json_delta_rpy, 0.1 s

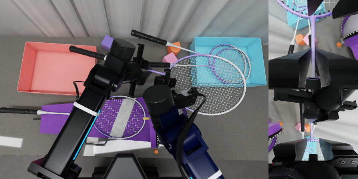R 432 -107 350, 72 -10 -69, 69 -4 73, 31. L 479 -77 303, 24 -66 -71, -87 18 -46, 8. Camera 307 -1 897, 17 -3 -98, 1 -100 3

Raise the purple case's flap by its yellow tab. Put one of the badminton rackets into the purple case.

{"right": {"grip": 0.38}, "left": {"grip": 0.00}}
